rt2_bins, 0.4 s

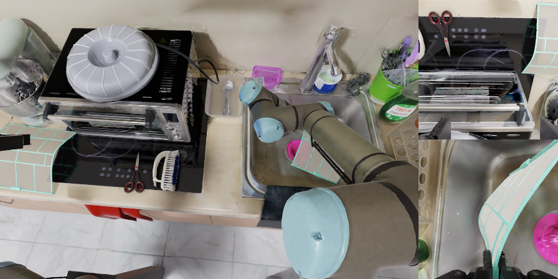R 624 -328 225, -2 -75 -66, -11 66 -75, 7. L 373 452 573, 48 2 -88, 0 100 2, 87. Camera 185 -32 1038, 41 7 -91, 8 -100 -4

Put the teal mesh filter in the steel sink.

0 131 157 80 153 127 128 255 128 128 128 128 128 128 1
